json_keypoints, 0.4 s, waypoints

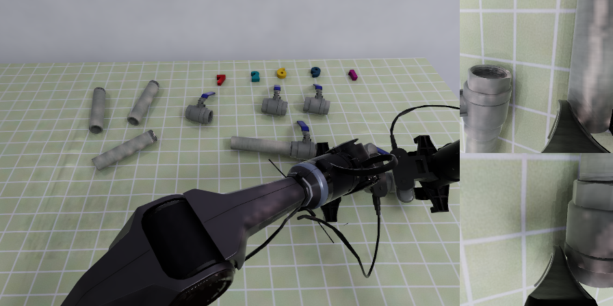R 359 -330 23, 35 2 -94, 94 1 35, 43. L 354 -142 26, 46 -8 -89, -89 -2 -46, 32. Camera 32 38 551, 62 0 -78, -2 -100 -2
{"right": {"points": [316.8, -331.7, 135.2, 329.4, -329.9, 11.9, 388.1, -329.4, 33.8]}, "left": {"points": [299.8, -131.7, 132.4, 331.3, -142.2, 14.2, 377.7, -141.2, 37.9]}}

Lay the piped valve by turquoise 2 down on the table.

{"right": {"points": [314.4, -335.4, 140.3, 315.3, -333.8, 12.2, 398.9, -332.9, 44.1]}, "left": {"points": [297.7, -129.0, 132.0, 334.5, -141.2, 16.6, 371.1, -140.2, 35.5]}}
